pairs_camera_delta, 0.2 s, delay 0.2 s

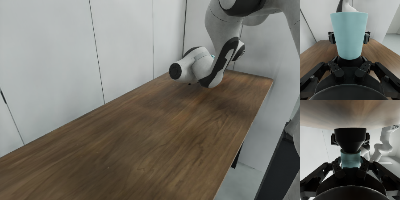R 309 -192 998, -66 23 -72, 75 31 -58, 66. L 310 -129 1033, 63 -3 78, 74 32 -59, 79. Camera 447, -1 -88 -48

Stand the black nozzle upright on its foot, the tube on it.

R: position x=+1 y=-21 z=-10 rotation rx=+0.1 ry=-0.1 rz=+0.0 grip=+19 | L: position x=+0 y=+25 z=+15 rotation rx=+0.1 ry=-0.1 rz=-0.1 grip=-40
